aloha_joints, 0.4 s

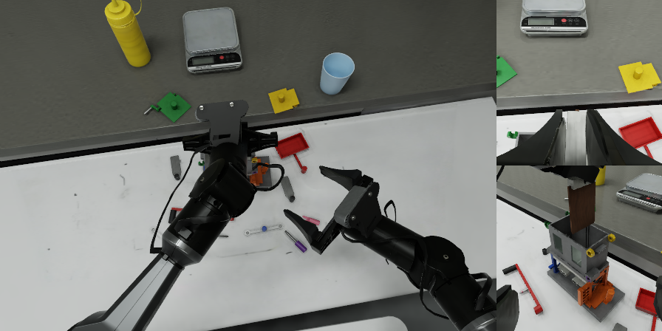R joints 9 68 -38 94 29 -107, 322 -133 232, 70 61 -37, 66 -75 -1, 98. L joints -45 114 -112 35 50 -51, 466 -12 261, 78 -11 -61, -11 -99 4, 13. Camera 161 1 794, 38 -5 -92, -14 -99 0
[-0.785, 1.991, -1.962, 0.612, 0.880, -0.886, 0.13, 0.162, 1.193, -0.656, 1.635, 0.513, -1.866, 0.99]

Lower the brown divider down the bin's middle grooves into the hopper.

[-0.768, 1.983, -1.936, 0.663, 0.886, -0.908, 0.00, 0.165, 1.193, -0.656, 1.634, 0.513, -1.866, 1.00]
